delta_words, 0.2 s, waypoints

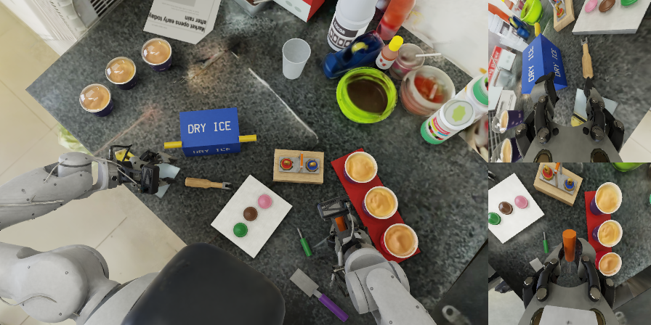R 233 1013 120, -7 81 58, 95 -13 30, 20. L -192 1088 274, 87 46 17, -10 52 -85, 49. Camera 1174, 0 97 26, 100 0 0

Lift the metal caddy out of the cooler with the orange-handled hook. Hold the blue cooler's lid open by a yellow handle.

R right 8 down 22 near 21 tipnear 6 ccw 2 tipright 2 close 20 L right 10 down 3 near 5 tipnear 6 tipleft 1 open 1
